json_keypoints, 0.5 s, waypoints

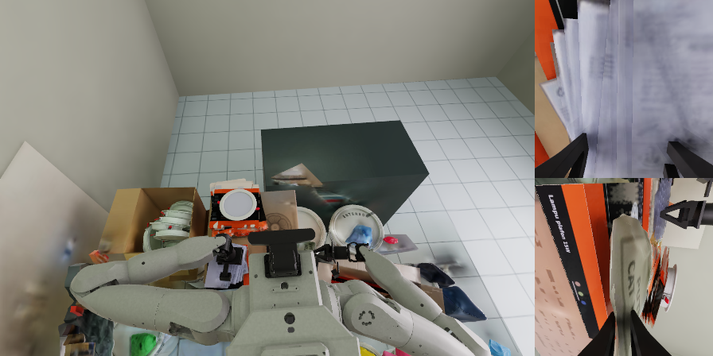R 265 -175 67, 15 94 -32, 3 32 95, 13. L 253 192 71, -2 -8 -100, 14 99 -8, 58. Camera -102 45 1220, 57 -2 -82, -6 -100 -2
{"right": {"points": [246.3, -287.5, 105.0, 264.1, -180.5, 51.0, 265.2, -170.1, 82.2]}, "left": {"points": [255.1, 201.7, 190.3, 258.6, 230.8, 67.6, 247.8, 153.6, 73.9]}}

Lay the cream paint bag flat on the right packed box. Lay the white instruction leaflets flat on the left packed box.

{"right": {"points": [249.0, -285.5, 90.1, 264.7, -175.4, 43.8, 265.8, -169.4, 62.8]}, "left": {"points": [253.7, 208.1, 177.6, 255.9, 230.8, 55.4, 246.4, 167.0, 60.5]}}
